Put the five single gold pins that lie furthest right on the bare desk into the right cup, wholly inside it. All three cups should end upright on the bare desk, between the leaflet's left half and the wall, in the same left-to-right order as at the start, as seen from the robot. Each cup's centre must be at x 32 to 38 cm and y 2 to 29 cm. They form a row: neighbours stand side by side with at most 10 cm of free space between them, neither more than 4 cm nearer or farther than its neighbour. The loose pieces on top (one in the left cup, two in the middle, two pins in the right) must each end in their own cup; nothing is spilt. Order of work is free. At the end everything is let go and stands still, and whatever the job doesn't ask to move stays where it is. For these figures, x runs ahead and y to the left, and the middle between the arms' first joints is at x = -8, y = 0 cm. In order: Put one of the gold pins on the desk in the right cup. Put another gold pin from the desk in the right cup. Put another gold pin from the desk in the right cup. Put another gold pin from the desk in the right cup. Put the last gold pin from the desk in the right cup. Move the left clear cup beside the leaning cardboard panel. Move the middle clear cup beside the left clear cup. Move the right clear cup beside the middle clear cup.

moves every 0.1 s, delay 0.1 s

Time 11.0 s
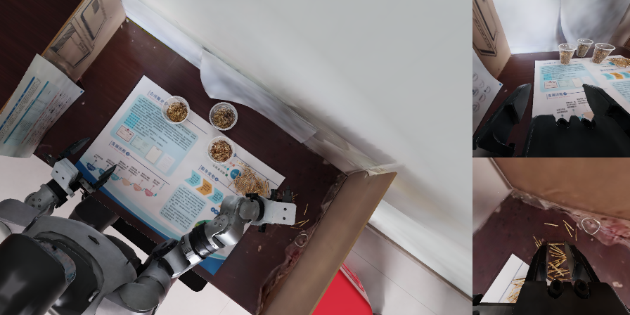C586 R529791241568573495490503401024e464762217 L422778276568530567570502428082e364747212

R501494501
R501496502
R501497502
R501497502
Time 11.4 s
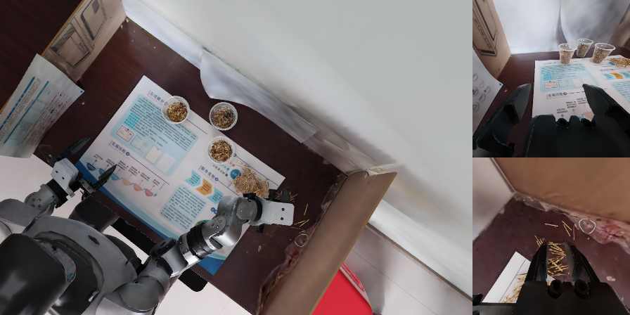C586 R529790241569573495490502401024e464763217 L422778276568530567570502428082e364747212

R501497502
R501497501
R501498501
hold
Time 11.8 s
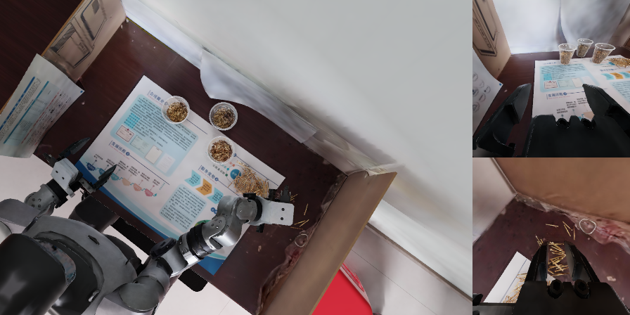C586 R529790241569572495490503401024e464763217 L422778276568530567570502428082e364747212

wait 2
R493492507500492500500
R485485514500484499500
R480480518499478499500
R478481518499477499500
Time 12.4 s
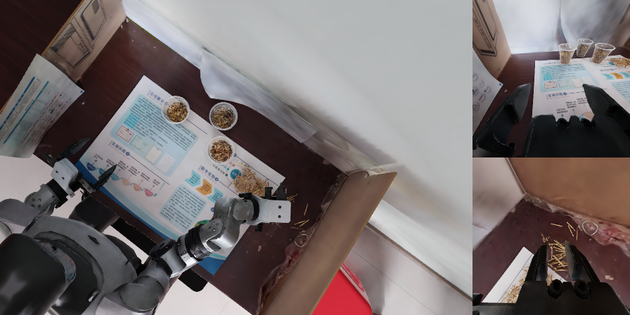C586 R526785245570571505504504400024e463763216 L422778276568530567570502428082e364747212

R478482518499476500500
R478484517499476499500
R477486517499476499500
R477486519499476499500
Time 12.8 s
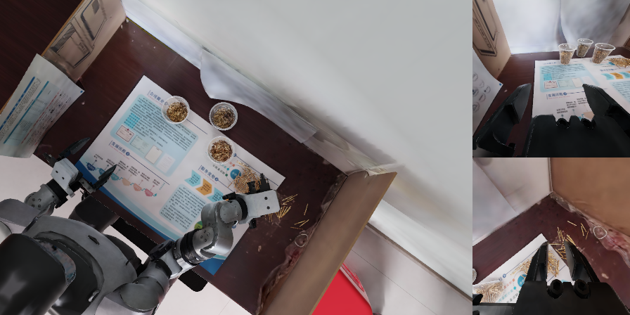C586 R519779251567570524531503405024e463763216 L422778276568530567570502428082e364747212

R476488519499476499500
R476489519499476500500e510498496
R476491519500477500500e515499489
R474493522500475500500
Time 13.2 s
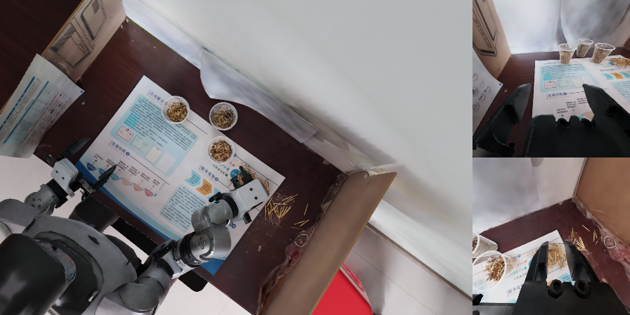C586 R513773258561569540555500417024e466762215 L422778276568530567570502428082e364747212

R470497523500475501500
R471498522500476501500
R472499521500476501500
R473500521500476501500
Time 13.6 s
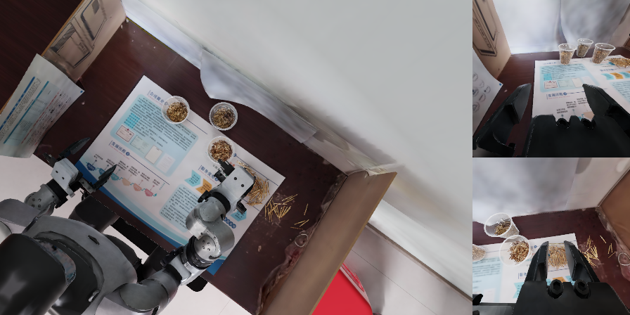C586 R504771265548568556576500435024e471761212 L422778276568530567570502428082e364747212

R473500521500476501500
R474500521500477501500e520490491
R484501513500486501500e517492490
R486504512501488501500
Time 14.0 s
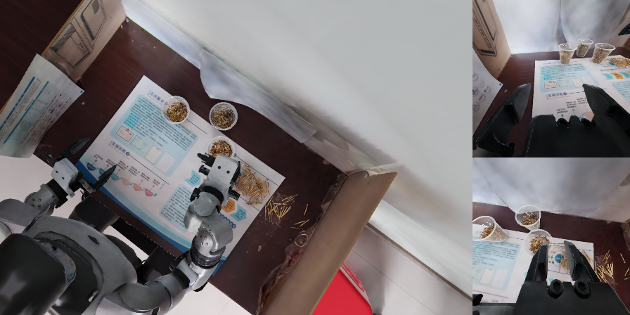C586 R496771272533568566591497458024e476759210 L422778276568530567570502428082e364747212

R483506514502487503500
R490506511501489500500
R494503508501493500500
R497504505501496501500e512491492
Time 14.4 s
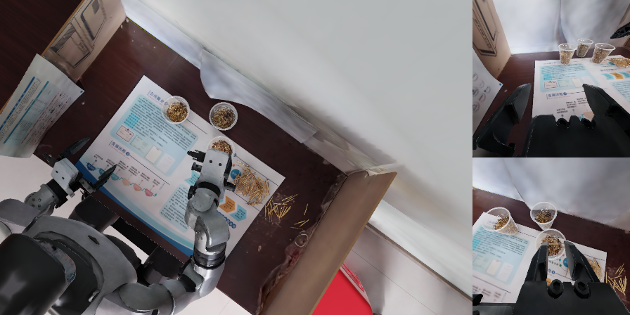C586 R490773276521568571596499473024e481756208 L422778276568530567570502428082e364747212

R501506503501497501500e512491490
R501507503
R497506505502498502500
R502507503501499501500
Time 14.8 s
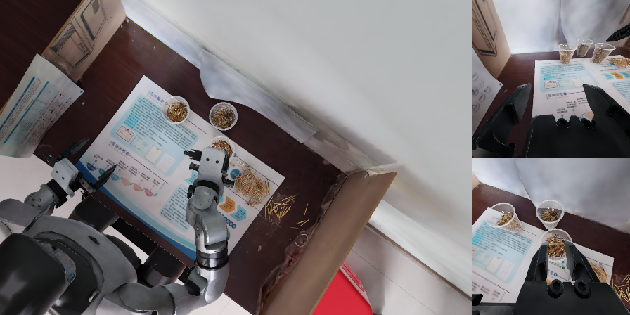C586 R488775277517567572598499478024e483754205 L422778276568530567570502428082e364747212

R503508502500499501500
R505505501
R506502500
R507499500
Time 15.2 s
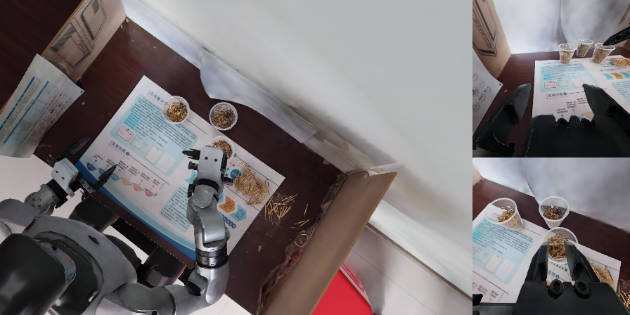C586 R487778278514568572598500481024e483754205 L422778276568530567570502428082e364747212

R507499499
R507499499
R507498499
R507498500
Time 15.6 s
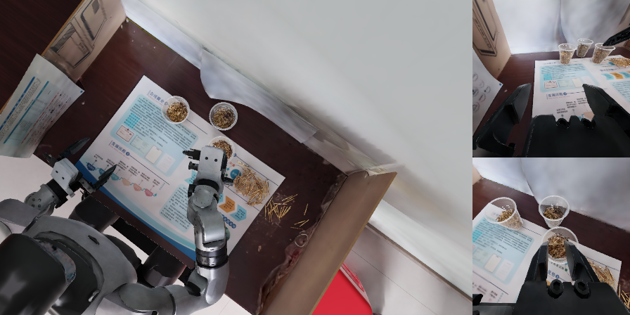C586 R488778278515568572598500480024e483754205 L422778276568530567570502428082e364747212

R505498500
R502500500
hold
hold
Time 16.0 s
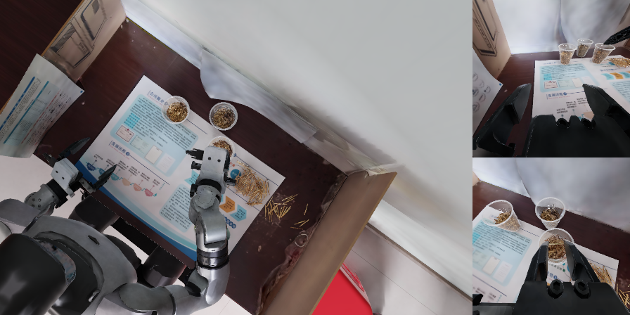C586 R489778277516568572598500479024e483754205 L422778276568530567570502428082e364747212

hold
hold
R500500500500500500515
R500500500500500500515
R500500500500500500510
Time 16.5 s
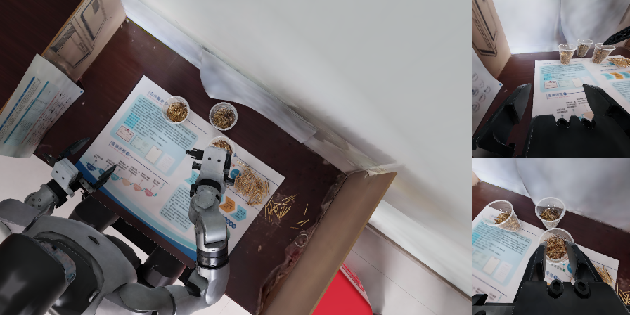C586 R489778278516568572598500479037e483754205 L422778276568530567570502428082e364747212

hold
hold
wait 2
R500489500503499499500
R500478500506500499500
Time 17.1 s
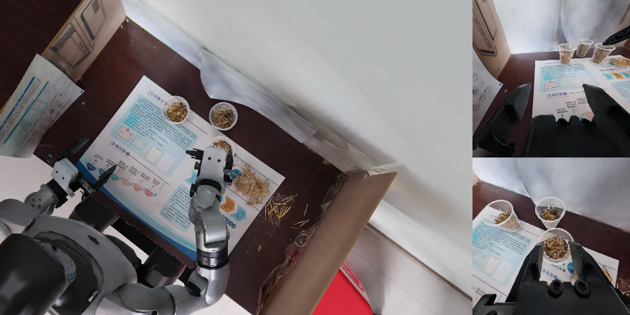C586 R489777278516567572598500478039e483755204 L422778276568530567570502428082e364747212

R510480493506508499500
R519489485503516500500
R525497482501521500500
R526498482501522500500
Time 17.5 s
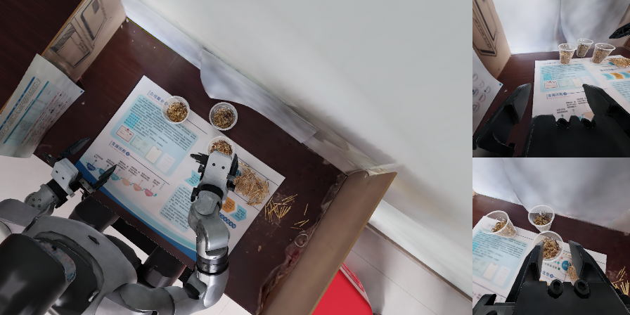C586 R495773274528564572593501463039e481756203 L422778276568530567570502428082e364747212

R526500483501523500500
R526501483502523500500
R525502484502523499500
R526504483502523499500
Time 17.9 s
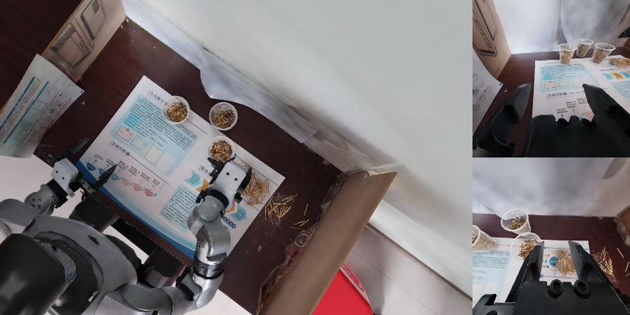C586 R504774268546563562579502439039e477759202 L422778276568530567570502428082e364747212

R526505484502524498500
R526507483502524498500
R526509483501524498500
R526510483501524498500
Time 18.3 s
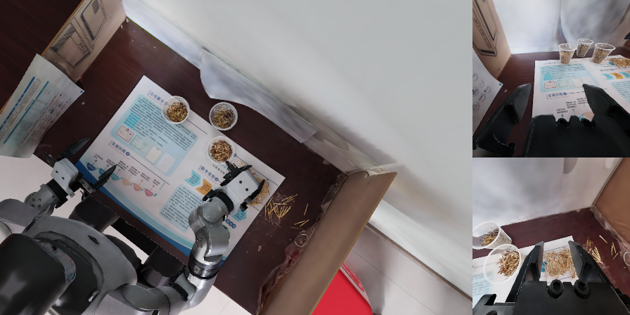C586 R512776262563561548559503419039e473762202 L422778276568530567570502428082e364747212

R525511484501524498500
R524512483501524498500
R524512483500524497500
R524512484500523497500
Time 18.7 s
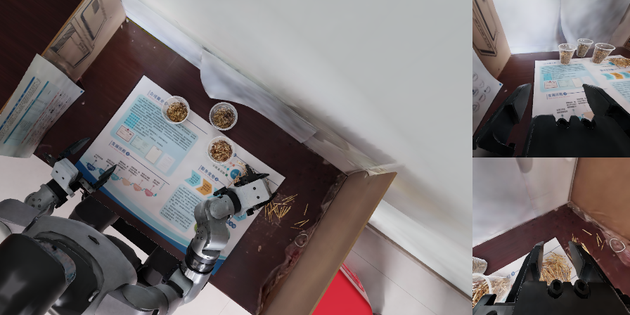C586 R521781256575560528533503406039e470763204 L422778276568530567570502428082e364747212

R524512485500523497500
R524512485501523497500
R523513485500524496500
R523513486500524496500
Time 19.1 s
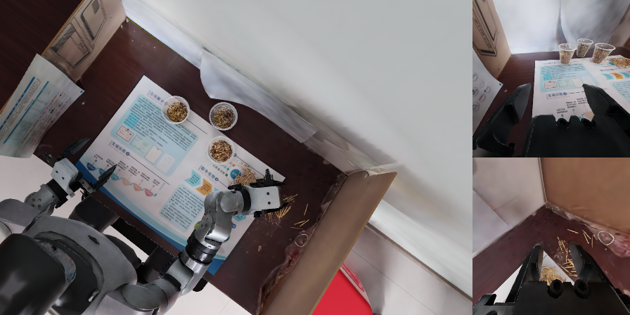C586 R529786250581559506505504400039e469763209 L422778276568530567570502428082e364747212

R521512487500522496500
R518511488499518497500
R515508490499514497500
R509504495499508498500
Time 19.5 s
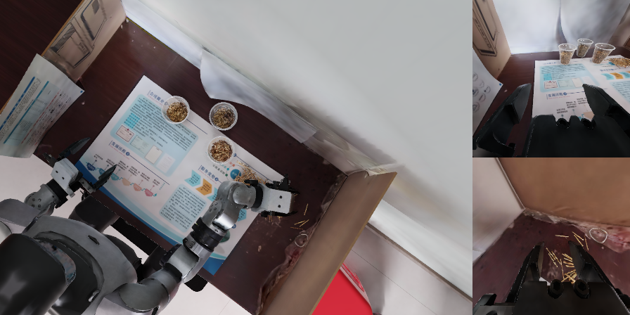C586 R535791245581557485480503402039e470761215 L422778276568530567570502428082e364747212

R507502498500505498500
R507501501500503498500
R508500501500502497500
R508500501500501497500
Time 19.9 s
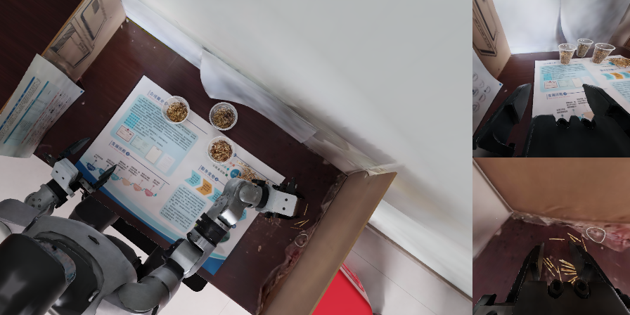C586 R537793243579557479473503404039e472759218 L422778276568530567570502428082e364747212

R508499500500501497500
R508498501500501497500
R508497501499501497500
R506496503
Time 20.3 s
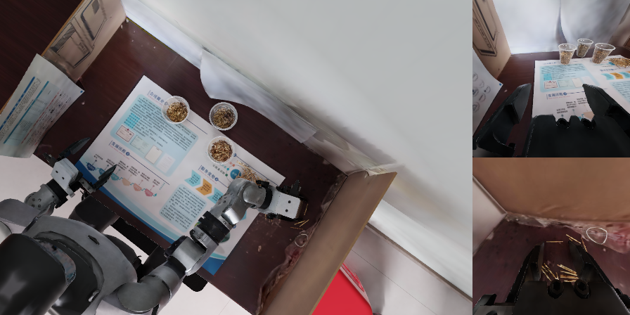C586 R539795241579557476469503405039e473758219 L422778276568530567570502428082e364747212

R504495504
R503494505500498498500
R503492506500498498500
R503493506500498498500
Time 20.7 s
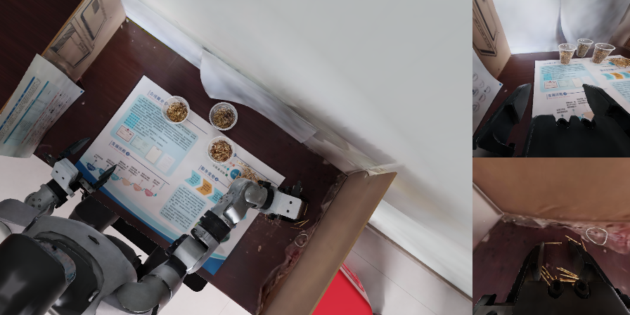C586 R539796241579557475468502405039e474757220 L422778276568530567570502428082e364747212

R503492507500498497500
R502494505
R501496504
R501498502
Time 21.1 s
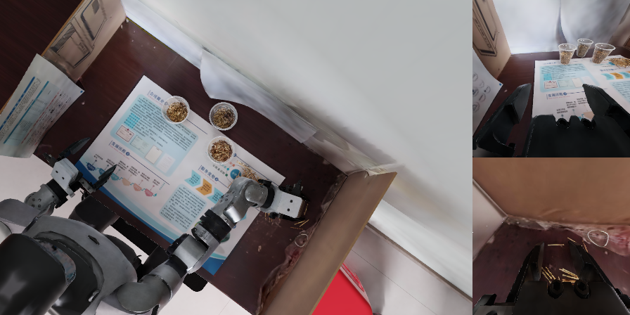C586 R540794242580555476469503405039e474757220 L422778276568530567570502428082e364747212

hold
hold
hold
R500503500
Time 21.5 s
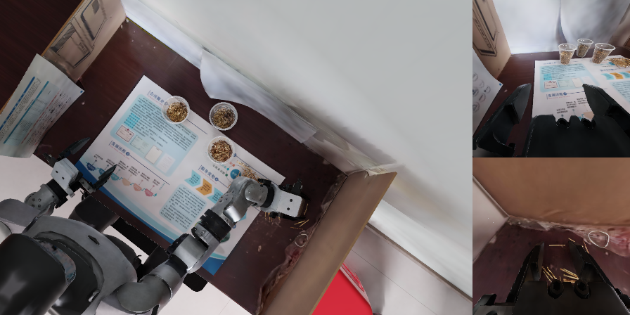C586 R540794242580555476470503405039e474756220 L422778276568530567570502428082e364747212

R501506499
R501508499
R500508499
R500506498
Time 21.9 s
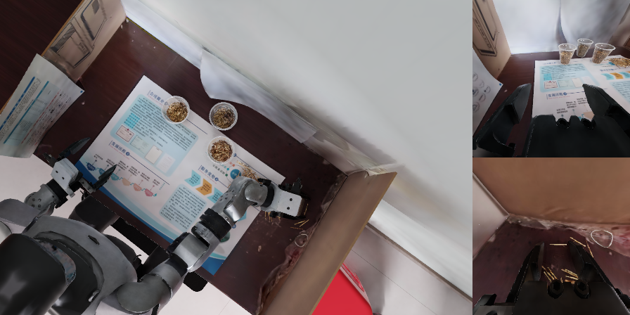C586 R541796243581554477471503404039e474756221 L422778276568530567570502428082e364747212

R500504498
R500502499
R499502499
R499502499500500501487
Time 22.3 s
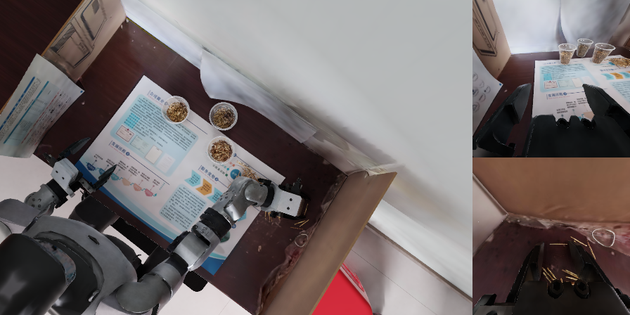C586 R541796243581554477470503405039e474755221 L422778276568530567570502428082e364747212

R499502499500500501487
R499502499500500501492
R499502498
R499502498
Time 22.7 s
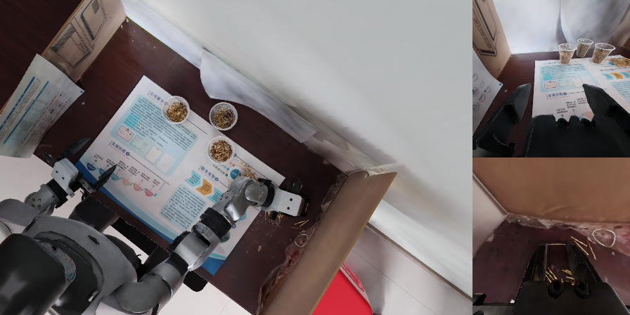C586 R541796243581554477471504404027e474755221 L422778276568530567570502428082e364747212

R499502499
R499498500
R499493502
R488483507
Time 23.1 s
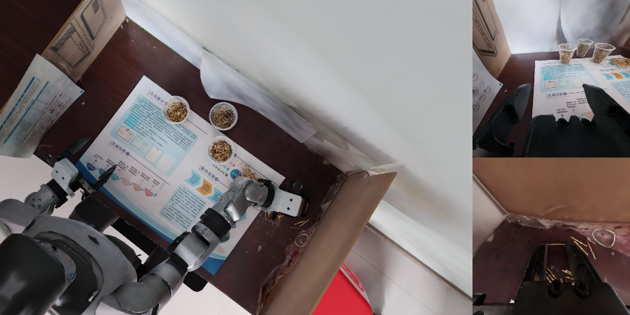C586 R540796242580555477470503405027e473756221 L422778276568530567570502428082e364747212

R479474511
R482477511
R493484508
R499494504
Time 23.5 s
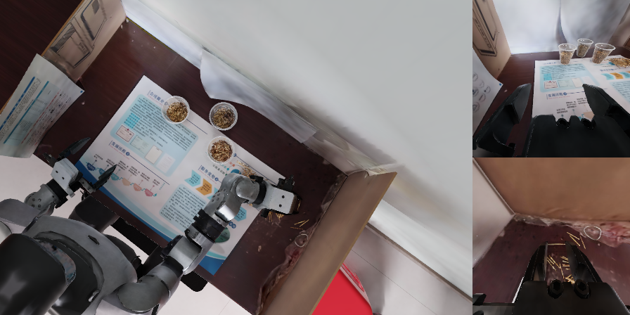C586 R535790244580555477470503405027e471759219 L422778276568530567570502428082e364747212

R499498503
R500498503
R499498503
R500498502
R500498502
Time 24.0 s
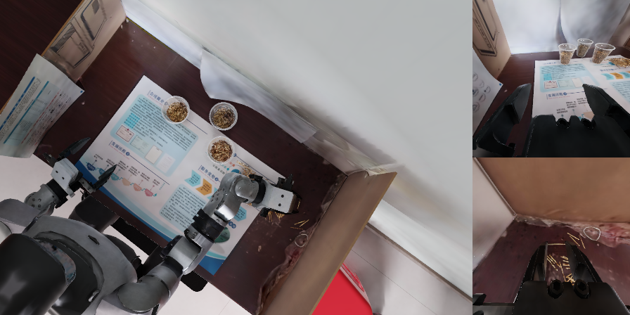C586 R535790245580555477470503405027e471759219 L422778276568530567570502428082e364747212

hold
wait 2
R489490508500493500500
R478481515500486500500
R469474522499480499500
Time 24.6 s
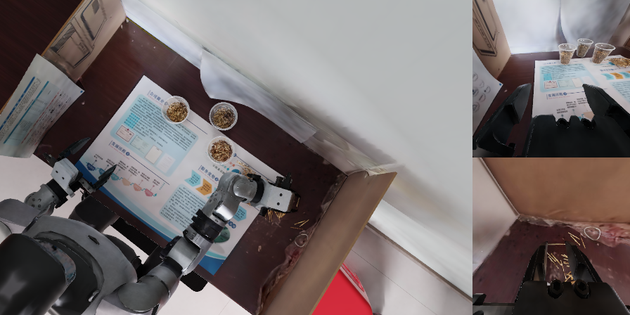C586 R532787247582555482476503403027e469760218 L422778276568530567570502428082e364747212

R467472524499478499500
R466475524499477499500
R466479523499478500500
R475487517499484500500e485504501
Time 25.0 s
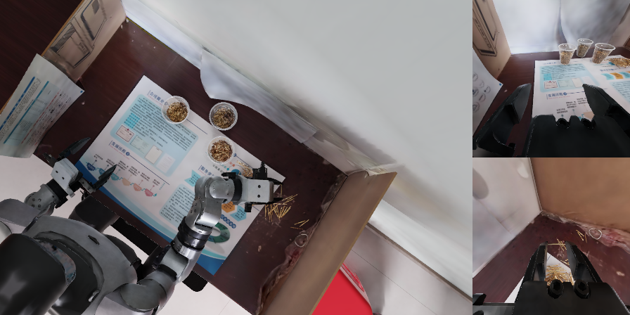C586 R522777255585553503502503400027e465763214 L422778276568530567570502428082e364747212

R474491517499484500500e482504503
R473492515498484499500
R480492509497487499500
R475494515498485499500
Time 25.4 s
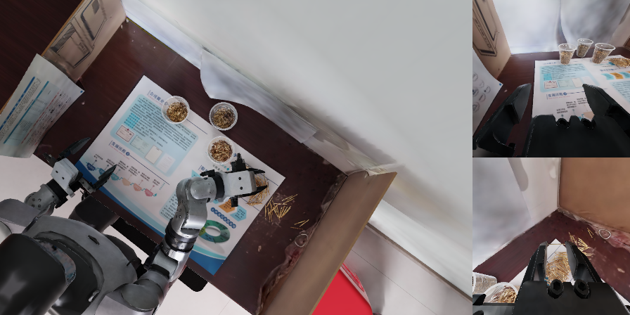C586 R513773261584552518520502402027e461764214 L422778276568530567570502428082e364747212

R482499510498490501500e494501499 Le500500500
R476499514499487501500e493502499
R481501511499489501500
R486502507499493501500e499501497 Le500500500
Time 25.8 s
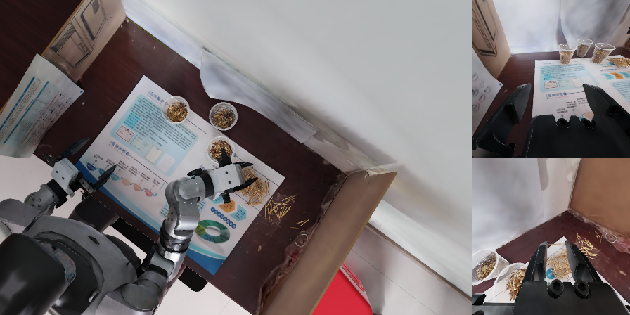C586 R507771265581551529533501406027e460764214 L422778276568530567570502428082e364747212

R481502511499490501500
R484503508499492501500e501501497 Le500500500
R478502513499488500500
R480503510499489501500
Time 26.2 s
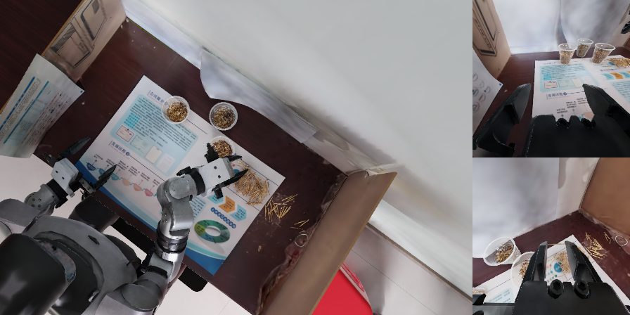C586 R502770269578551537543500410027e459764214 L422778276568530567570502428082e364747212

R477505512499488501500
R485506507499492501500e500501497 Le500500500
R484507509499491501500
R483508509499491501500
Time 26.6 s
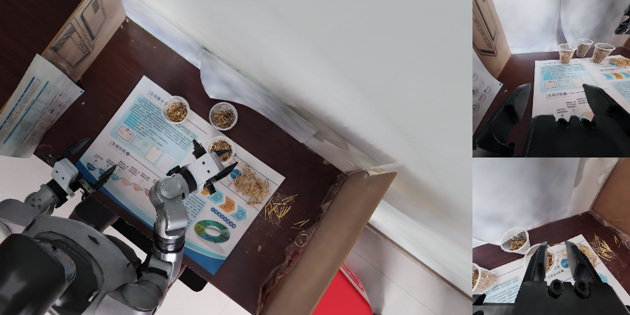C586 R496770273574550545553499415027e460765213 L422778276568530567570502428082e364747212

R482509509499491501500
R488508505498494501500
R493511503498496502500
R496513501499497502500
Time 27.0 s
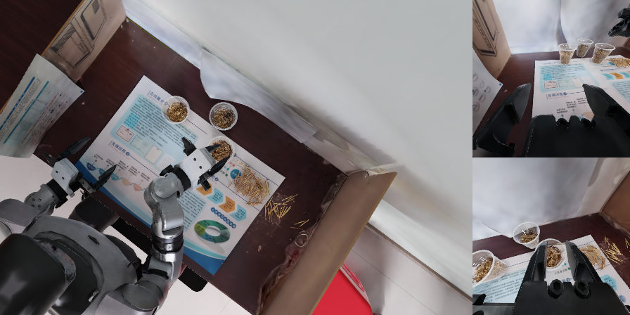C586 R492771276569550552560499420027e460765212 L422778276568530567570502428082e364747212

R496514501499498502500
R497513500499499501500
R497513500499499501500
R497513499499498501500
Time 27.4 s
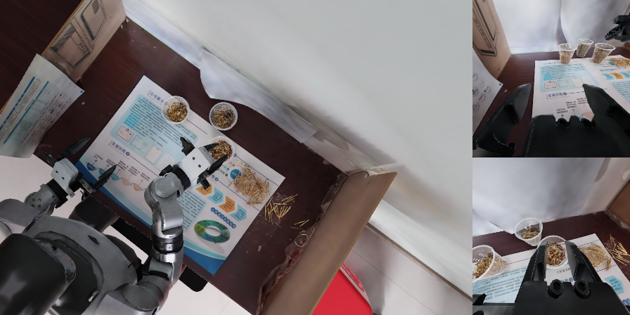C586 R490775277567551554563499422027e460765211 L422778276568530567570502428082e364747212

R498511499
R499508499
R500507498
R500506497
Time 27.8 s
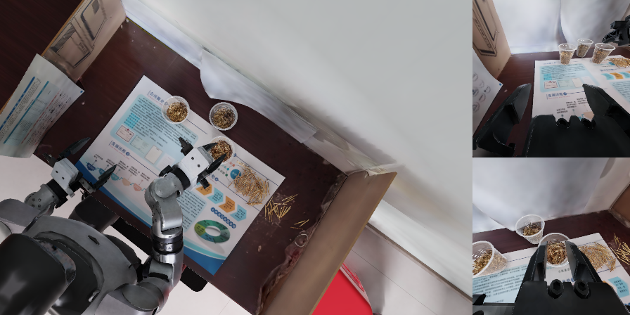C586 R490776277566551555564499423027e460765210 L422778276568530567570502428082e364747212

R500505497
R500505497
R501505497
R501504498
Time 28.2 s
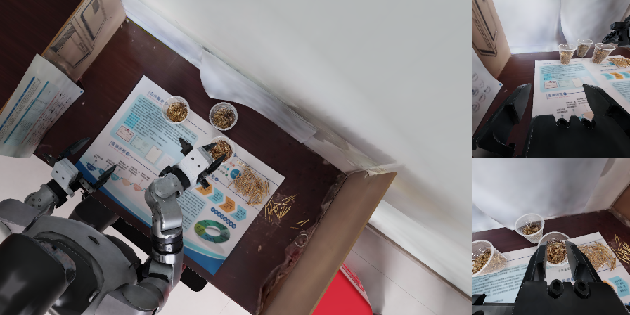C586 R489777277566551555564499423027e460765210 L422778276568530567570502428082e364747212

R500502499
hold
hold
hold
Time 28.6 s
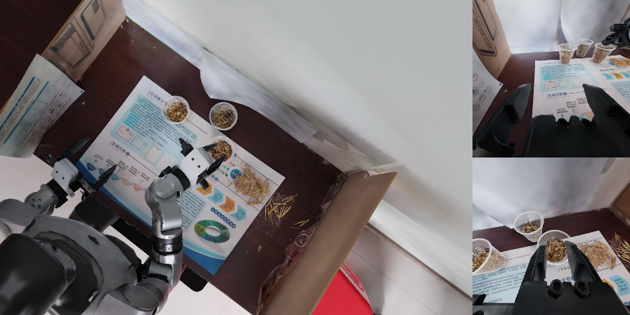C586 R489777277566552554564499423027e460765210 L422778276568530567570502428082e364747212

hold
R500500500500500500508
R500500500500500500508
R501500500500500500505
hold
